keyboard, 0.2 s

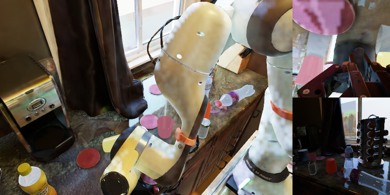R -37 697 444, 11 72 69, -99 11 4, 17. Camera 749, 0 66 75, 100 0 0

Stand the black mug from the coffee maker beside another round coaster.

> x17
